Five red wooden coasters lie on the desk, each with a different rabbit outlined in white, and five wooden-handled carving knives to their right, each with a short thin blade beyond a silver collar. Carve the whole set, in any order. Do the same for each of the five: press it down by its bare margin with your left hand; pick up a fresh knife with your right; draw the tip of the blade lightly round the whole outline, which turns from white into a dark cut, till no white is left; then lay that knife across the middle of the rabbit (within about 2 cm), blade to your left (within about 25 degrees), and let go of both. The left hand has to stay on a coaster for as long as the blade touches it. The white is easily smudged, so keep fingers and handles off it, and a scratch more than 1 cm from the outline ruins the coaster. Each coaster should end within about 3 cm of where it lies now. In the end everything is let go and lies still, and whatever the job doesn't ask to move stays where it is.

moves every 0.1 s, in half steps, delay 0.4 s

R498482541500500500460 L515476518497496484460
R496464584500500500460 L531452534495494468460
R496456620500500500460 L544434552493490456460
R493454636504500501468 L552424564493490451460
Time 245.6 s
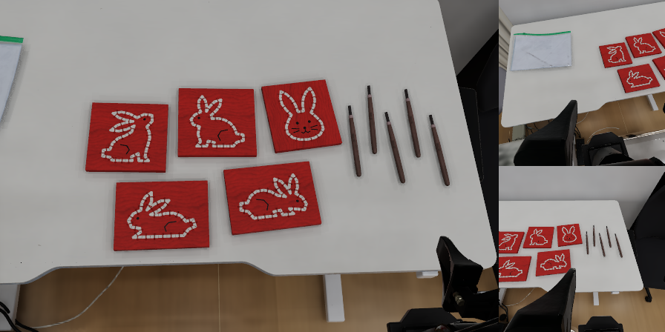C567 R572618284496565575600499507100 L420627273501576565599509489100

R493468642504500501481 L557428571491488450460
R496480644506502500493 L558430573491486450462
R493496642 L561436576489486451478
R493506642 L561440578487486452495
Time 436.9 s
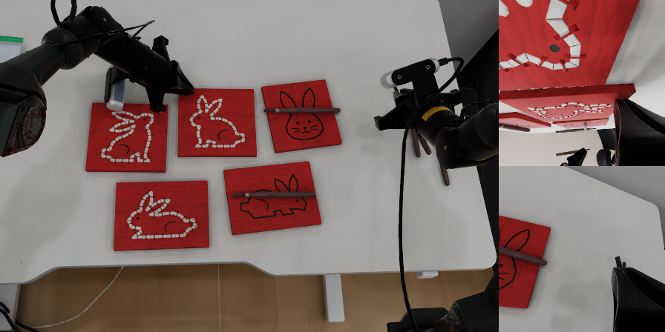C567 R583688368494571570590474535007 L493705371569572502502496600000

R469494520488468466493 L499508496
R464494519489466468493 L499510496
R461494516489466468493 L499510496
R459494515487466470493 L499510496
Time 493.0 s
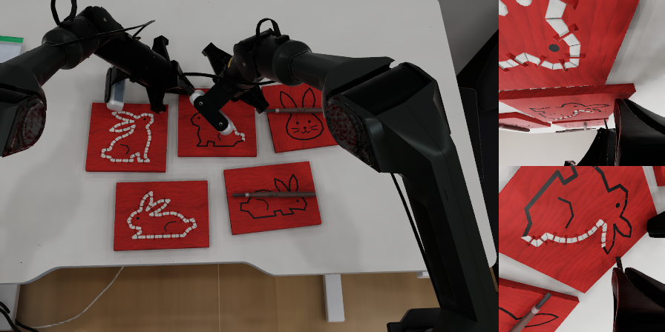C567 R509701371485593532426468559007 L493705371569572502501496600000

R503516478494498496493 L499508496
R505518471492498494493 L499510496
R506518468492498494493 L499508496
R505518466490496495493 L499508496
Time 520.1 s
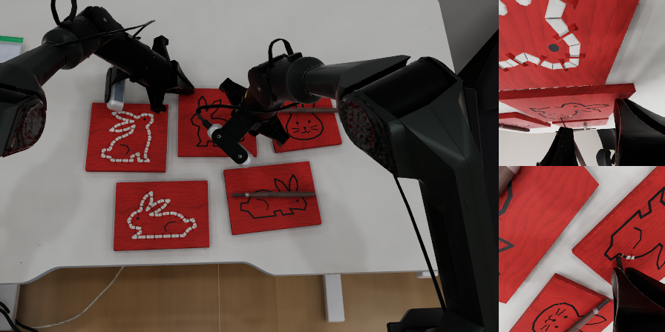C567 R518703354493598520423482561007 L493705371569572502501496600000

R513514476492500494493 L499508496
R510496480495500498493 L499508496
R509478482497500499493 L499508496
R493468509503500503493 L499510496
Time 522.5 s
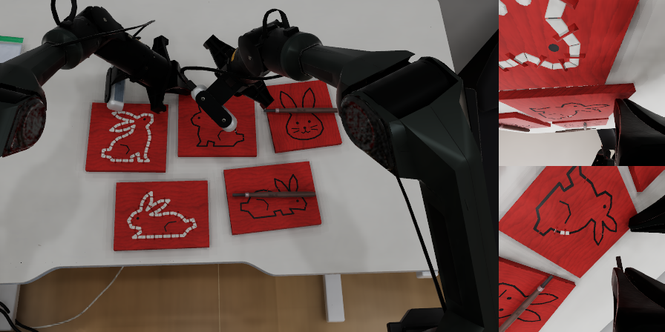C567 R509692369484593534425466557007 L493705371569572502501496600000

R503506497 L499508496
R501504497 L499508496
L499510496
L499508496
L499508496
L499510496
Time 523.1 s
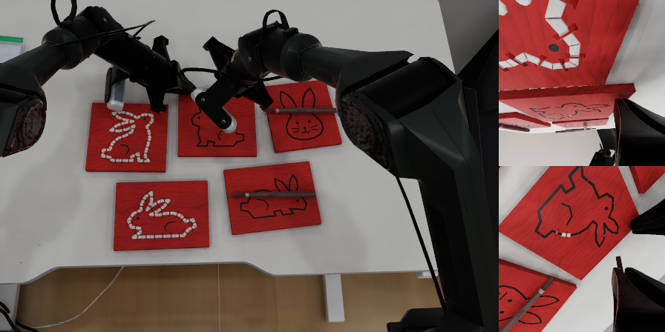C567 R509693369484593533425467558007 L493705371569572502501496600000

L499508496
R515510478494500496493 L499508496
R528518454488500491493 L499508496
R543526434483500489493 L499510496
R545522429481500488493 L499508496
R546518431481502488493 L499508496
R544516432483500487493 L499510496
R531516455488500491493 L499510496
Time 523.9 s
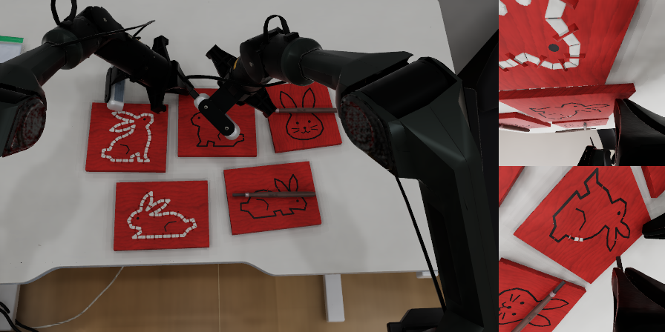C567 R512695364487595529424472559007 L493705371569572502501496600000

R517516477494500496493 L499508496
R508510493 L499508496
R505510496 L499510496
R504518494 L499510496
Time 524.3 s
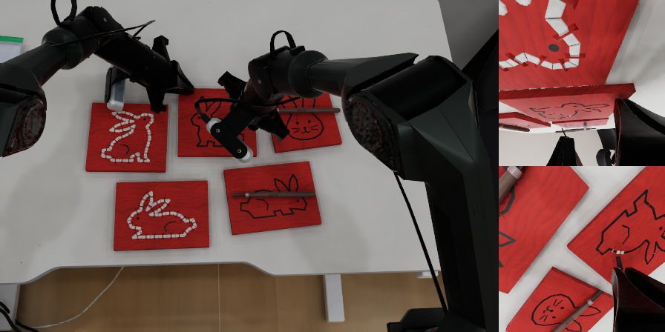C567 R518699354493598519423483562007 L493705371569572502501496600000

R504522494 L499508496
R504520499 L499508496
R502512506 L499508496
R500506511 L499508496
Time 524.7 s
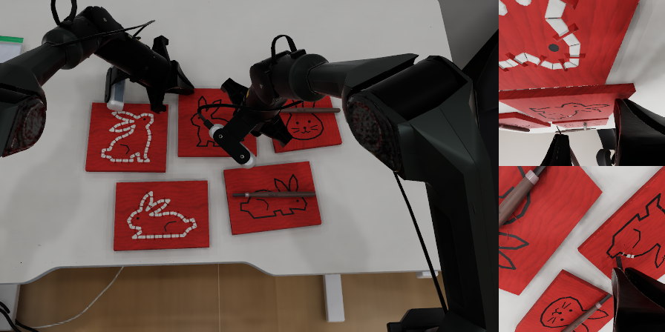C567 R519700352494598517423484562007 L493705371569572502501496600000

R498502513503502501493 L499510496
R500502513 L499508496
R504500511 L499508496
R505484507504502501493 L499510496
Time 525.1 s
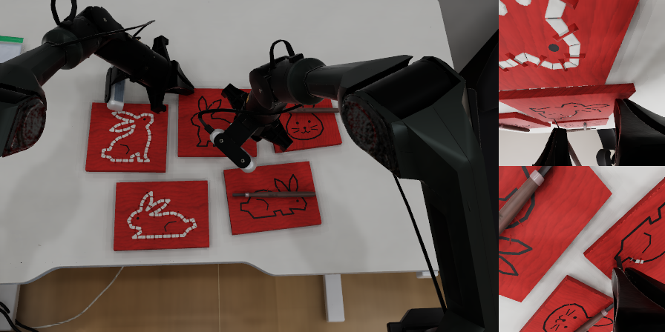C567 R519703351495599516423486562007 L493705371569572502501496600000

R506468504505502502493 L499508496
R493466505508498504493 L499508496
R484470508508496504493 L499510496
R482490509505496502493 L499508496
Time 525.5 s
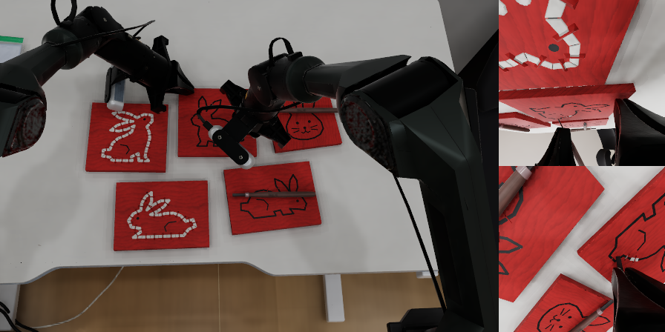C567 R519703353494598517423484562007 L493705371569572502501496600000

R484506508 L499508496
R488510508 L499508496
R493512505 L499510496
R495514504500500500493 L499510496
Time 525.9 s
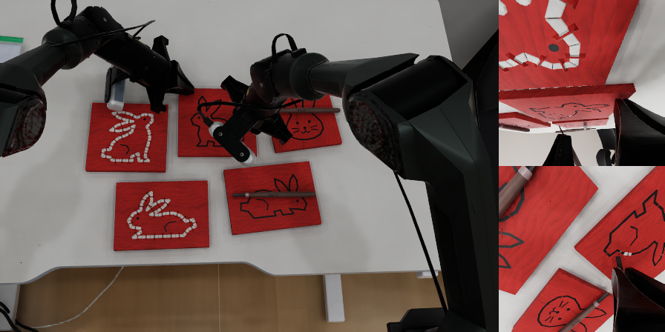C567 R519700353493598518423483562007 L493705371569572502501496600000

R496516506 L499508496
R494512506 L499508496
R496510506 L499508496
R493504511 L499510496
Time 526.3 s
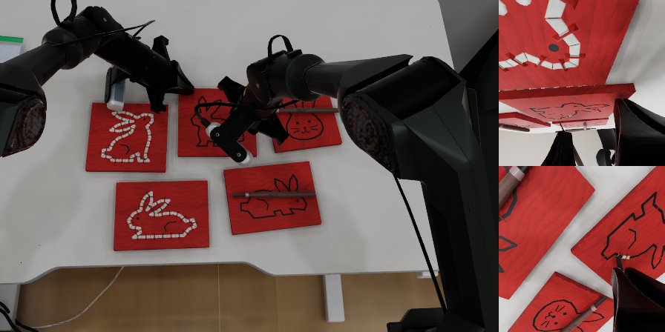C567 R517701354493598519423483561007 L493705371569572502501496600000

R493502511 L499508496
R495502510503500501493 L499508496
R498500507 L499508496
R498496507 L499510496
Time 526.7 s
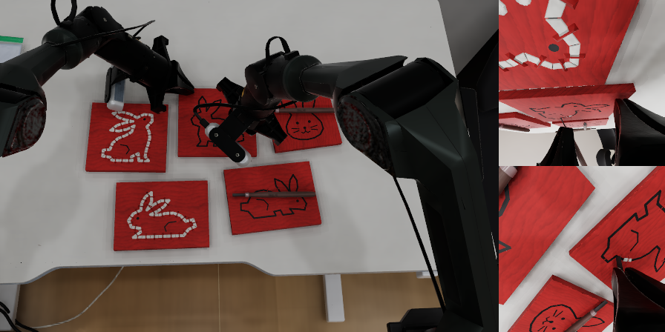C567 R517703355493598519423483561007 L493705371569572502501496600000

R498494505503500501493 L499510496
R498498505 L499508496
R498502505 L499508496
R498504505 L499508496
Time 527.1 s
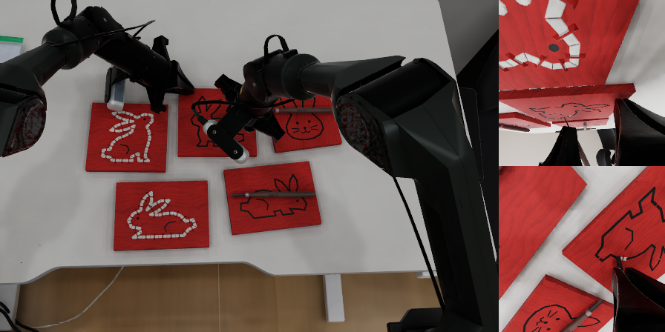C567 R516703356492598520423482561007 L493705371569572502501496600000

R496504508 L499510496
R495502510 L499510496
R493502511503500501493 L499508496
R494502508 L499508496
R496500506 L499510496
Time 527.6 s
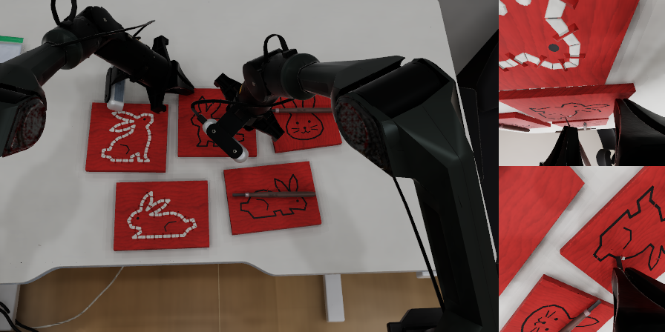C567 R516703357492598520423481561007 L493705371569572502501496600000

R499484503504500501493 L499510496
R500468500 L499508496
R489466510508498504493 L499508496
R474470522510498505493 L499508496
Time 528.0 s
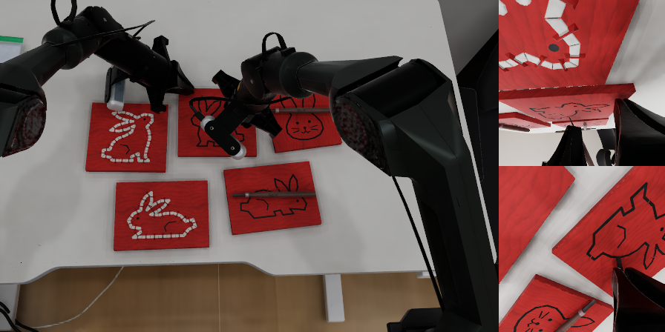C567 R515703358491597521423480561007 L493705371569572502501496600000

R464478532511496507493 L499510496
R458484536513496506493 L499510496
R463492532511496507493 L499508496
R470500523508496504493 L499508496
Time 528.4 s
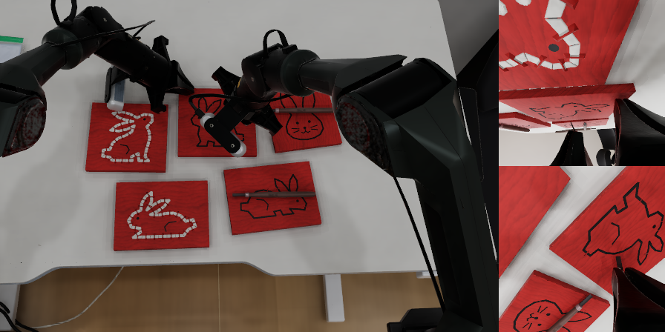C567 R514701359490597523423478561007 L493705371569572502501496600000

R480500516505498502493 L499508496
R484502514 L499508496
R487506511 L499510496
R486510509503498501493 L499508496
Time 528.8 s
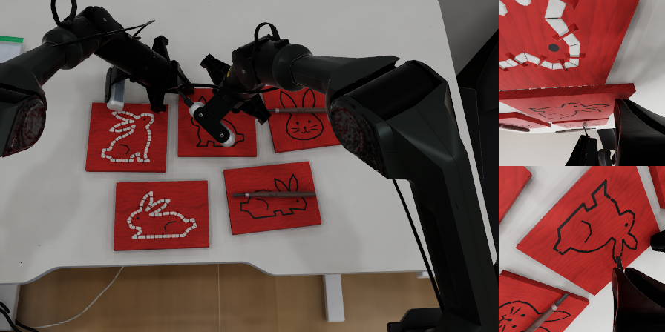C567 R508699364487595528423472558007 L493705371569572502501496600000

R486510507 L499508496
R487510507 L499510496
R489508506 L499510496
R494508502 L499508496
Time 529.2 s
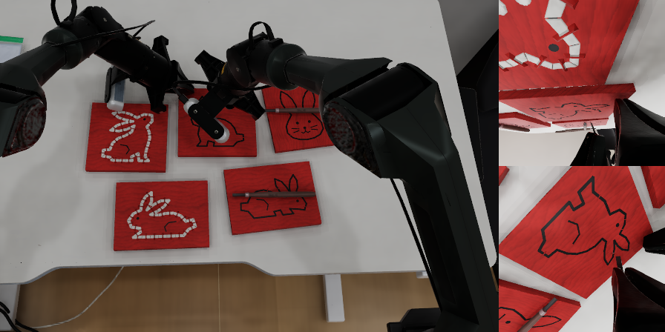C567 R506699366485594529423470557007 L493705371569572502501496600000

R496504501 L499508496
L499508496
L499510496
L499508496
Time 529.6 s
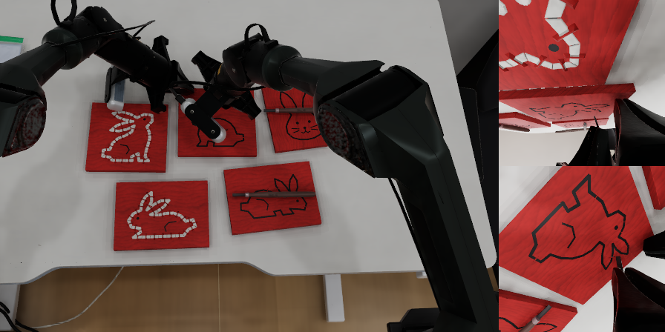C567 R505701367485594530423470557007 L493705371569572502501496600000

L499508496
L499508496
L499508496
L499510496
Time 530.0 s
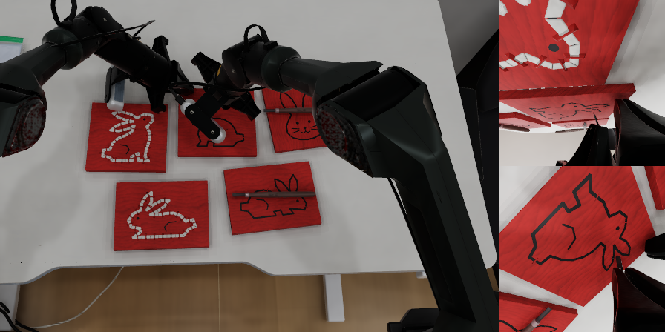C567 R505702367485594530423470556007 L493705371569572502501496600000

L499510496
L499508496
L499508496
L499510496
L499510496
R500508500 L499508496
R503516501 L499508496
R504520501 L499508496
R507518502500500500493 L499510496
R511510507500502500493 L499510496
R517510507 L499508496
R517510507 L499508496
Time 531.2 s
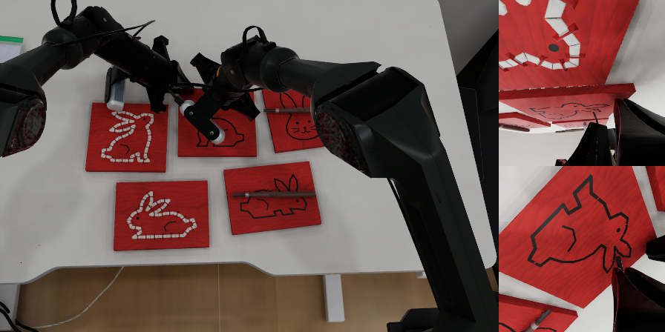C567 R504703367485594529423471556007 L493705371569572502501496600000

R518510509500504500493 L499508496
R518510509 L499508496
R518510509 L499510496
R515510507 L499508496
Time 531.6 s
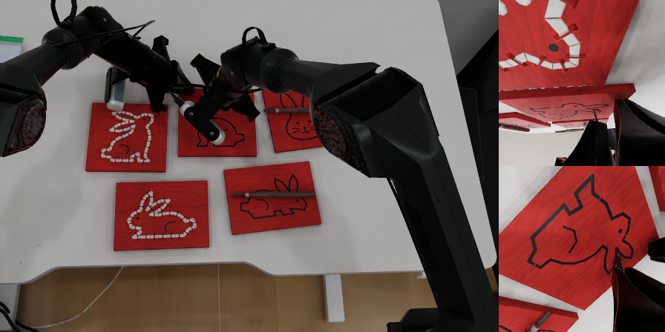C567 R504703367485594529423470556007 L493705371569572502501496600000

R515510507 L499508496
R511510507 L499508496
R508508506 L499508496
R505494502503502501493 L499510496
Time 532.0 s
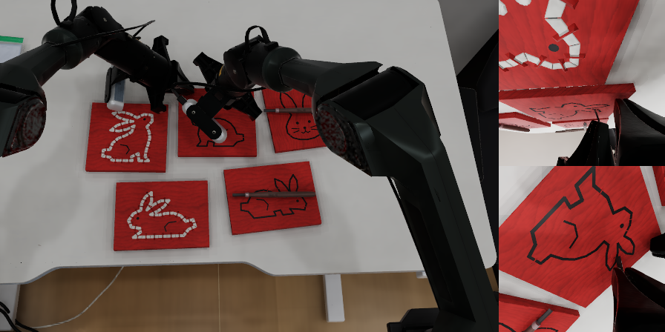C567 R505703368486594530423470557007 L493705371569572502501496600000

R501478502 L499510496
R514448497503502503493 L499508496
R525420493505502502493 L499508496
R521432495 L499508496
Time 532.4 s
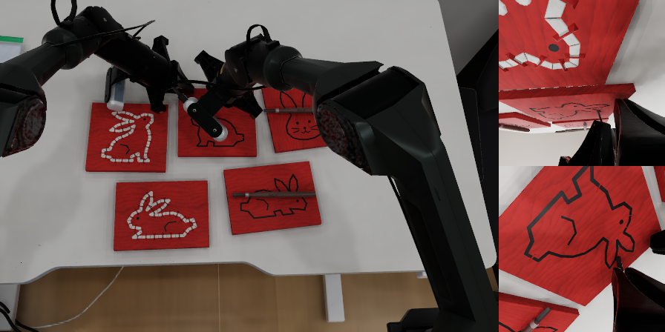C567 R506703369485594530424470557007 L493705371569572502501496600000

R514458504 L499510496
R510484503 L499508496
R508496499 L499508496
R508496499 L499508496
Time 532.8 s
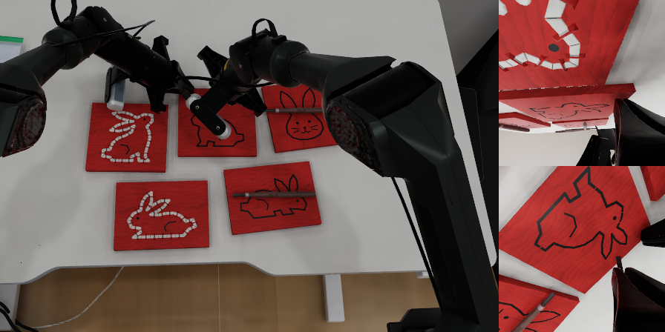C567 R507696368485594531424469558007 L493705371569572502501496600000

R507494502 L499510496
R506494504 L499508496
R503496503 L499508496
R501496502 L499510496
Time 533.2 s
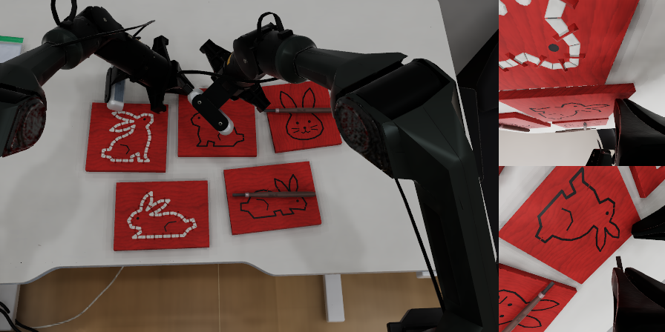C567 R508694368485594532425468558007 L493705371569572502501496600000

L499510496
L499508496
L499508496
L499510496
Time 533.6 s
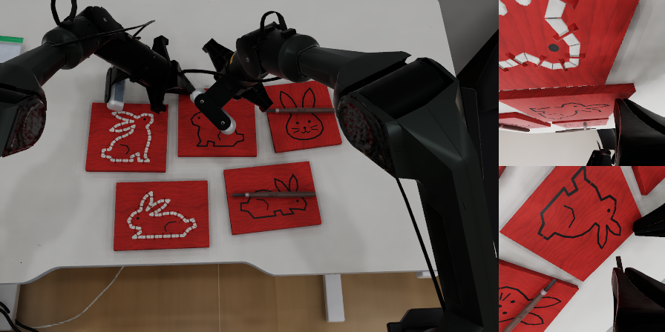C567 R509693368485594532425468558007 L493705371569572502501496600000

R500484494493508505493 L499508496
R502470487484514508493 L499508496
R500472475472522512493 L499508496
R495482468467524516493 L499508496
R487490464464526519493 L499508496
R483496464463526522493 L499508496
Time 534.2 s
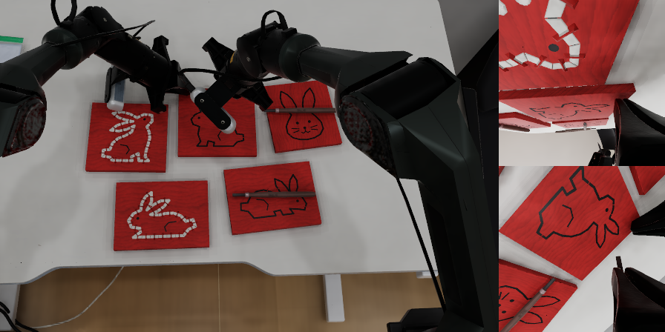C567 R509692368484593532426467559007 L493705371569572502501496600000

R478496467464524523493 L499508496
R473498467464524523493 L499510496
R471504466462522524493 L499510496
R468508464462522524493 L499508496
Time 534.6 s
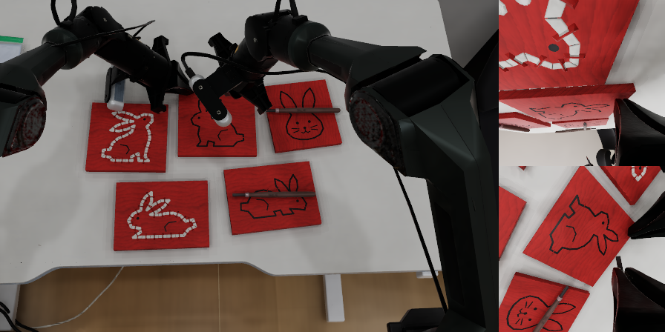C567 R508688364480596519438473573007 L493705371569572502501496600000

R465510468462522526493 L499508496
R464508470463520528493 L499508496
R464504475464520530493 L499508496
R462502477464520530493 L499510496
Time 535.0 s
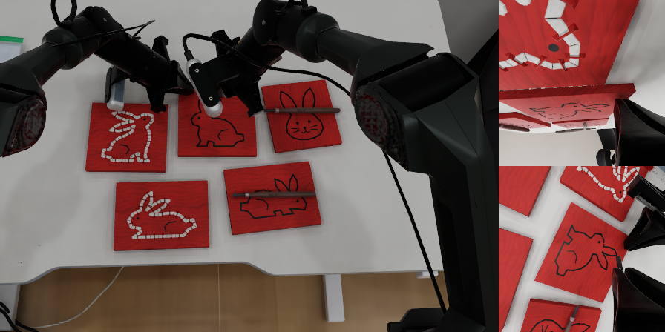C567 R504686360469595507452478585007 L493705371569572502501496600000

R460500482464520532493 L499510496
R461500484464520532493 L499508496
R460500489467520533493 L499508496
R461500492467520533493 L499510496
